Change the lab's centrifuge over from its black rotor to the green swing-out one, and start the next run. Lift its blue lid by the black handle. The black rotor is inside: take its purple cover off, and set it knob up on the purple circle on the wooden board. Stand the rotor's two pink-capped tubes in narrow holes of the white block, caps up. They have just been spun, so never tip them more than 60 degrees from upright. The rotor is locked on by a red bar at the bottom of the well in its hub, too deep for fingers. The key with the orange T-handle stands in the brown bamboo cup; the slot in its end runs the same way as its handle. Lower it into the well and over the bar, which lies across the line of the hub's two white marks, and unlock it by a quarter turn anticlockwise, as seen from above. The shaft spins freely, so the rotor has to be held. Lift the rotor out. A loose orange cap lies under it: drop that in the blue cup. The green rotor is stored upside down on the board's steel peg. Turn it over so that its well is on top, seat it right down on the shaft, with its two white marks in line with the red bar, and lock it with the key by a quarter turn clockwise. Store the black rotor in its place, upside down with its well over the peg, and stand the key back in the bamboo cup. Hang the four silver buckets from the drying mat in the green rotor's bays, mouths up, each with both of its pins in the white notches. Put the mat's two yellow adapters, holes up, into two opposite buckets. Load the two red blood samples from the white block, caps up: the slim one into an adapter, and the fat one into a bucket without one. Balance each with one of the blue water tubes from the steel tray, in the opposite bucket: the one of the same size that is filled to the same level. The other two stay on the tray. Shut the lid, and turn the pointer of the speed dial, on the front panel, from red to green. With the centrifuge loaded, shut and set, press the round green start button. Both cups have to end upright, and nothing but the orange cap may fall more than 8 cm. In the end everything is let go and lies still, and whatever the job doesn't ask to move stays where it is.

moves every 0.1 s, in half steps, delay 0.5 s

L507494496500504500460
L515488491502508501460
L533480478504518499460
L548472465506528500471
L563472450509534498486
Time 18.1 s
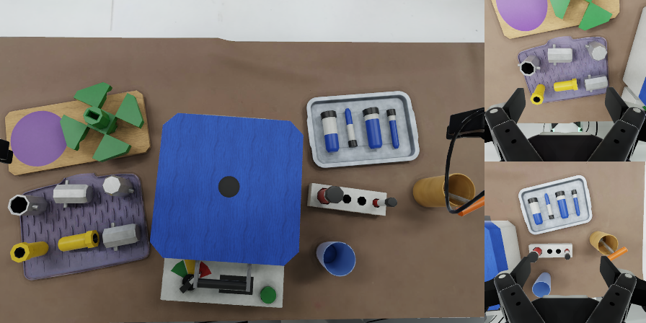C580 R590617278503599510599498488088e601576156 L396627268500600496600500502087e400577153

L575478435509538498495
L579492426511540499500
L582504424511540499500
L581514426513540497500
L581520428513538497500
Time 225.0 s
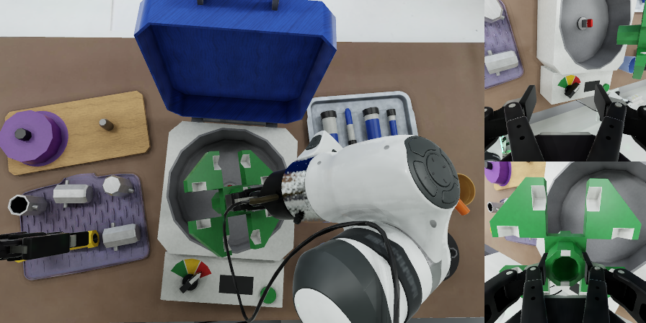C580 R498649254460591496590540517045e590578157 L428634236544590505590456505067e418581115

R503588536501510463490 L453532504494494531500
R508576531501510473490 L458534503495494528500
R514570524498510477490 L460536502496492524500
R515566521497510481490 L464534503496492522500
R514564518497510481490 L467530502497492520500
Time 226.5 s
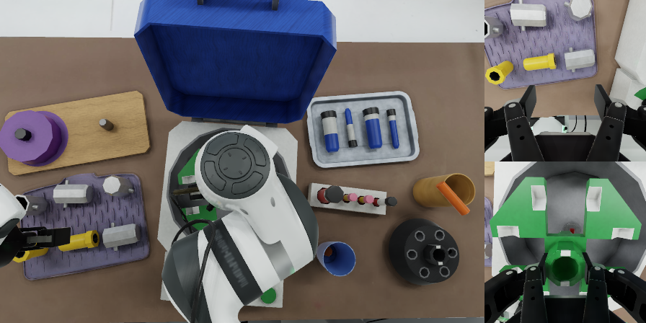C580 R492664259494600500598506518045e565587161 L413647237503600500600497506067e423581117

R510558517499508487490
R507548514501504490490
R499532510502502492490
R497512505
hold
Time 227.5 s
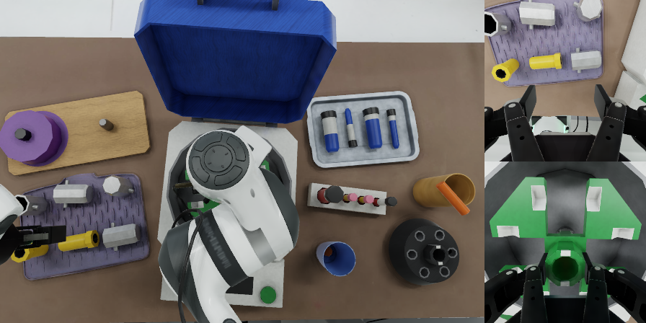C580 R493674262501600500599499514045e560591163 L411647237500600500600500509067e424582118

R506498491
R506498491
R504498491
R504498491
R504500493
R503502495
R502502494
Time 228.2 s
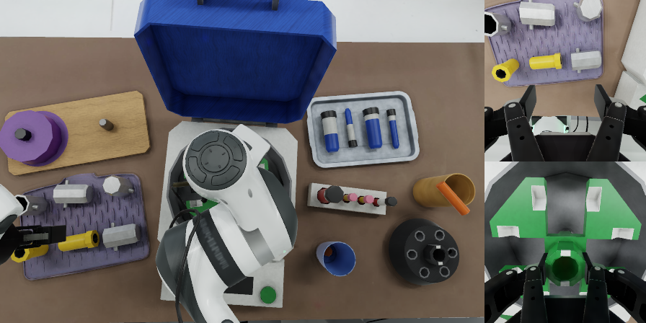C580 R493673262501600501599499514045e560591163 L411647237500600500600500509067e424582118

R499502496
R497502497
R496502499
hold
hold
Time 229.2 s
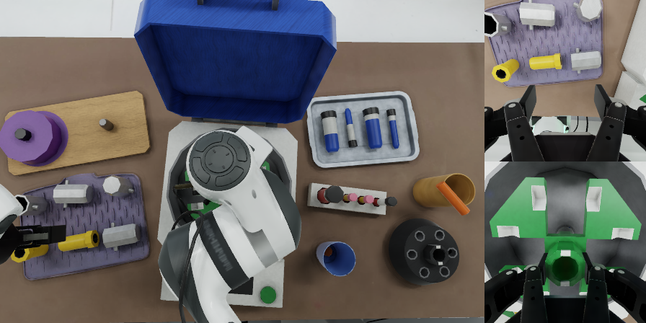C580 R494672261500600499599500514045e560591163 L411647237500600500600500509067e424582118

R498520501
R498516501
R498518501
R495520503
R497520503
R497522503
R497524503
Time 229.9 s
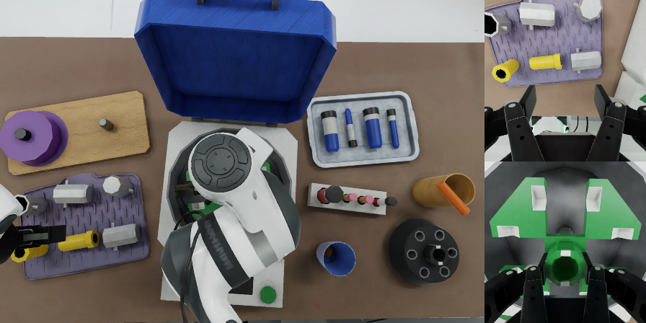C580 R494675261500600500599500514045e560591163 L411647237500600500600500509067e424582118

R497522503
R497526503
R497526503
R497526503
R497528503
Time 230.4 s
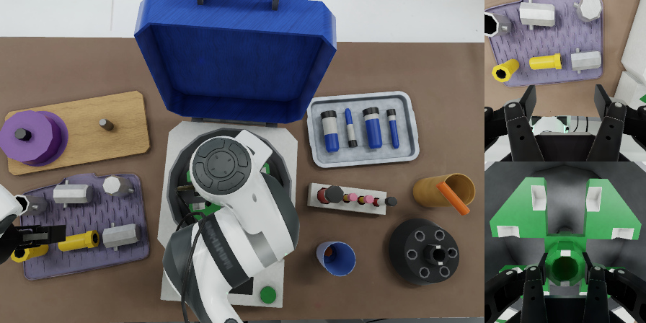C580 R494677261500600500599500514045e560591163 L410647237500600500600500509067e424582118

R497530503
R497528503
R497530503
R497532503
R497530505
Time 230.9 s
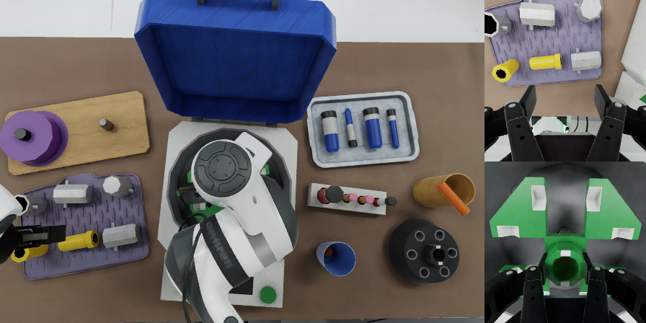C580 R494680261500600501599500514045e560591162 L411647237500600500600500509067e424582118

R497532505
R497534505
R497534505
R497532505
R497528505
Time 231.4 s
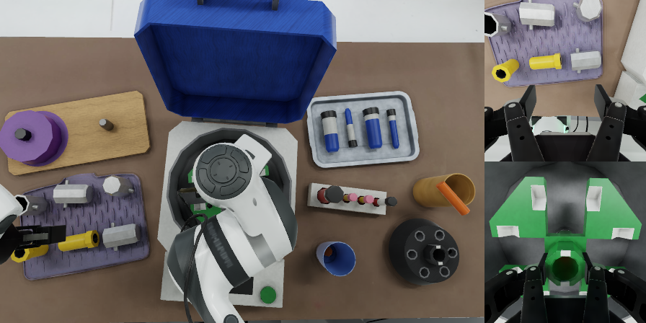C580 R494682260500600501599500514045e560591162 L411647237500600500600500509067e424582118

R496524507
R496524507
R496522507
R496522507
R497518505
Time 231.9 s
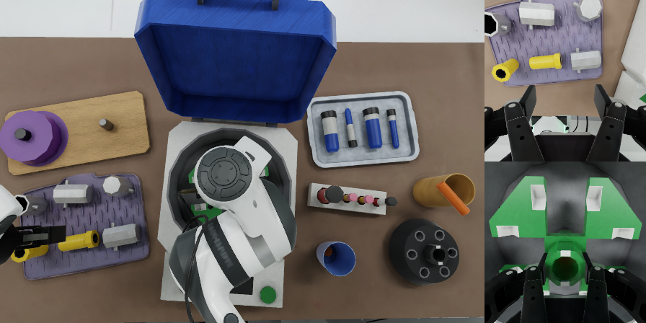C580 R494684260500600501599500514045e560591162 L411647237500600500600500509067e424582118

R497518505
R495514505
R495510505
R495506505
R495502505
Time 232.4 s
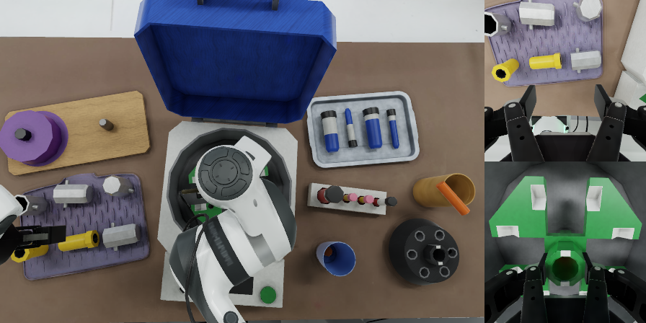C580 R494684260499600501599501514045e560591163 L411647237500600500600500509067e424582118

R497502505
R497502505
R497502505
R497502505
R497502505
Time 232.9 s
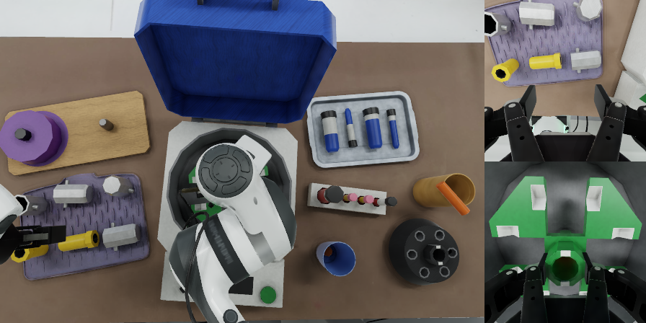C580 R494684260499600500599500514045e559591163 L411647237500600500600500509067e424581118

R497502503
R497502503
R497502503
R497502503
hold
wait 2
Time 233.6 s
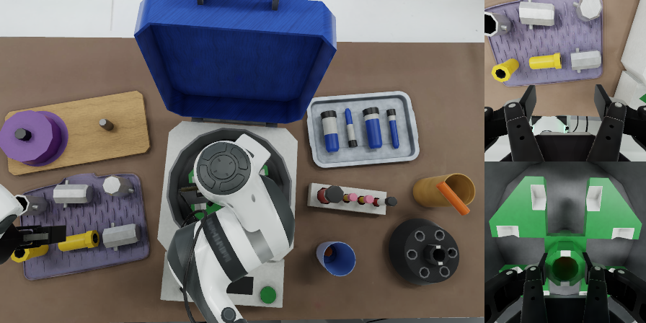C580 R494684261500600499599500514045e559592163 L411647237500600500600500509067e424581118

R498500501502500501522
R498500501502500501522
R498500501502500501522
R499500502502500501516
R500496500
R501492498
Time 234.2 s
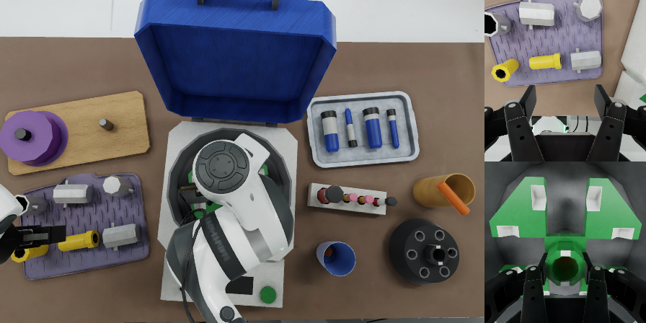C580 R494684261500600499599500514045e558592163 L411647237500600500600500509067e424581118

R501490496
R501490496
R503492495
R503492495
R503494495
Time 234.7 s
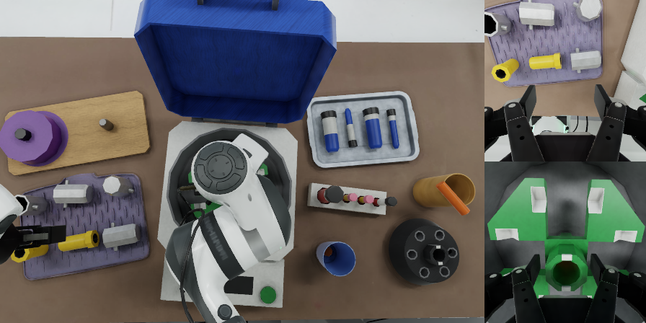C580 R494686262500600500599500514067e557593164 L411647237500600500600500509067e424581118

R503494495
R505484495 L504494501501504498500
R505476495 L510490503502508494500
R514454493501498498500 L523482506503518488500
R524436494 L534478511503524482500
R546424491502494492500 L556482517505532474500
R563418490503490490500 L572488523506536469500
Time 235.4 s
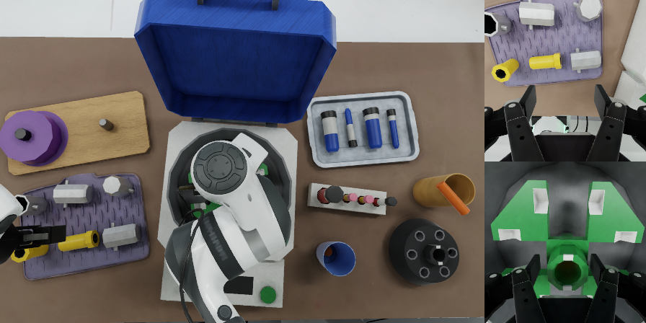C580 R493685262500600501599500514067e558592163 L411647237500600500600500509067e424581118

R553442489502492492500 L561494518505528472500
R564456486502490492500 L565504521507528473500
R578472485503490490500 L572510525510532470500
R596482482503488488500 L583518532515536467500
R603482477501486490500 L588524536517538465500
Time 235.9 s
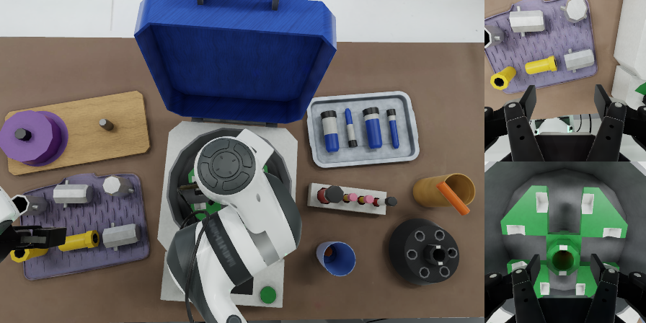C580 R497673262500600502599499517067e563589162 L416644239509600501599491491067e420580119

R604484474500486492479 L586532533519538466500
R602484473502486494479 L585536531519538466500
R602488473502486494480 L583538530522538464500
R600490475503486495495 L581538530524536465500
R597492476503484495500 L579538529526534465500
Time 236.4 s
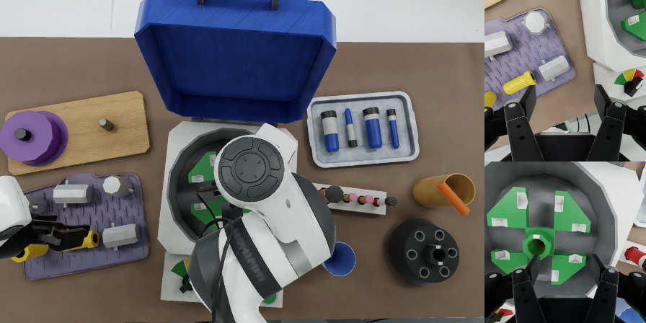C580 R511666263506600505597493522066e573583160 L429646243525597502592477468067e416579122

R597494478503484497500 L578538527527534468500
R594496479503484497500 L578538527527532468500
R594496479503484497500 L576538526529532468500
R594496481503484497500 L575538528531530467500
R596496482503486497500 L573538528531528467500
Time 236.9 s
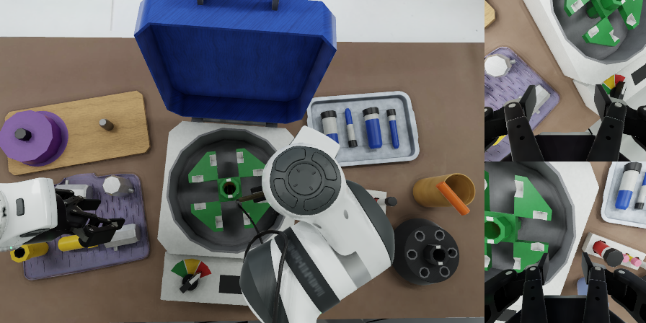C580 R530663261512599507595487528046e588578158 L443652248544590504574466442067e411577127

R600498483503486497500 L571540527533526467500
R602496483503486497500 L569540528535526470500
R602496481503486495500 L569540528537524470500
R602496481503486495500 L567540528537524470500
R601496479503484495500 L567540528537522470500
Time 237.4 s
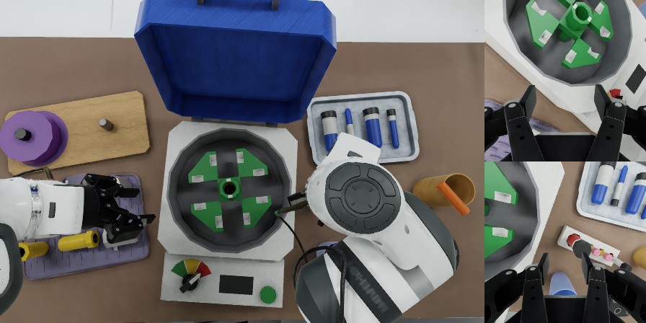C580 R545661260515598510592482534046e602576156 L456659252559580505554465423067e408576132

R600496481504484493500 L565540527539520471500
R600496481504486493500 L565540527538518473500
R602496481504486493500 L565540527538516473500
R602498481504486493500 L567540528538512475500
R602500483504486493500 L569540530535510476500
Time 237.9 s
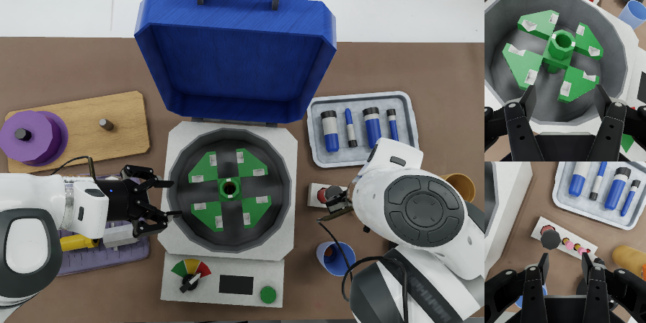C580 R565661259519597513588478541046e618577153 L472667256576565506528477407067e407576143

R602500483504486493500 L549526527525504484500
R602502483504486493500 L529514524515500490500
R602504483504486491500 L512500524510494494500
R602506483504486491500 L503492519507492496500
R601508485504486491500 L500490515505492497500
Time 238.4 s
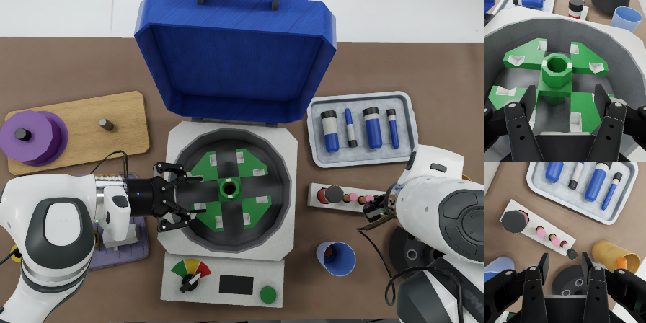C580 R581662258522596515584473546046e629579148 L483674258585551508513494401067e406578152

R599512487504486491500 L501492513505492497500
R571508488503490495500 L500494508502492499500
R564514492503490497500 L499496504
R557516496505490497500 L496498501
R558518501505492495500 L494498498
